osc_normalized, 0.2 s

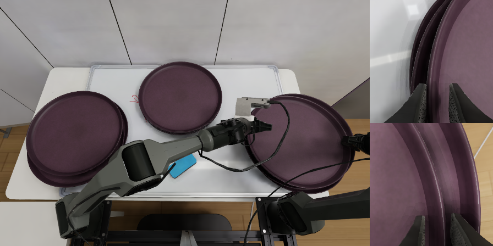R 218 -572 112, 41 9 -91, -17 -97 -17, 19. L 299 -242 109, 44 -50 -75, -30 -87 40, 16. Camera -1 -2 761, 42 -1 -91, -2 -100 0

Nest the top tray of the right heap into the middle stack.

[0.004, -0.003, -0.001, 0.000, 0.000, 0.000, 1.00, -0.001, 0.001, -0.005, -0.006, 0.000, 0.011, 1.00]
